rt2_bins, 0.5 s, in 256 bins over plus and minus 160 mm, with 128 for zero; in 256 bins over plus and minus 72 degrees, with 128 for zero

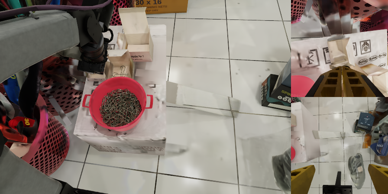R 273 -272 310, 46 1 -89, 1 -100 -1, 94. L 390 246 102, 32 33 -89, 95 -4 32, 0. Camera 65 3 547, 45 14 -88, 15 -99 -8

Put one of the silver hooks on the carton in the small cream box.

0 128 128 128 128 128 128 0 120 147 102 124 118 123 255
